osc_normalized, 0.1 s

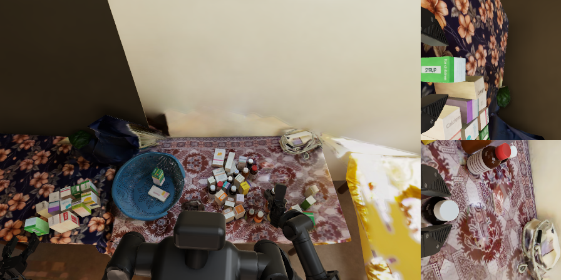R 412 -358 74, 71 -8 -70, -11 -99 0, 43. L 102 800 138, 88 29 -38, 31 -95 0, 73. Camera -114 -42 1305, 57 3 -82, 6 -100 1

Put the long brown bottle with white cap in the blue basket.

[0.004, 0.004, 0.000, 0.000, 0.000, 0.000, 1.00, 0.000, 0.000, 0.000, 0.000, 0.000, 0.000, -0.36]
